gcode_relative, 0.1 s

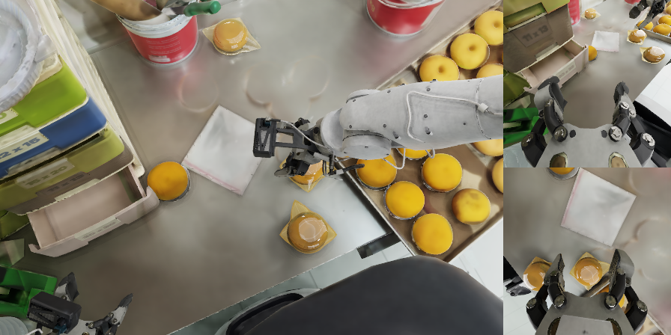R 444 -155 94, 30 47 -83, 86 -50 3, 88. L 329 247 178, 68 -62 -40, -67 -74 -1, 91. Camera 197 23 1001, 26 -12 -96, -42 -91 0

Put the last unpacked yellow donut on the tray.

T1 G91 G1 X3.1 Y14.6 Z0.0 A0.4 B-0.2 C0.8 S88.1
T2 G91 G1 X0.0 Y0.0 Z0.0 A0.0 B0.0 C0.0 S91.0
